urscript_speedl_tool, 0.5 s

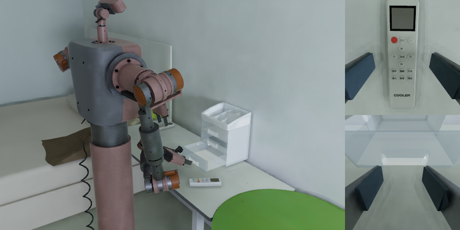R 70 796 1504, 72 50 49, 56 0 -83, 52. L -63 797 2039, 21 97 15, 58 0 -81, 72. Camera 837, 0 34 94, 100 0 0

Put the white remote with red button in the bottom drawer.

speedl(in_tool([0.000, 0.000, 0.000, 0.00, 0.00, 0.00]), a=5) # right
rq_move(85) # right
speedl(in_tool([-0.008, 0.002, 0.031, 0.00, 0.00, 0.00]), a=5) # left
rq_move(27) # left
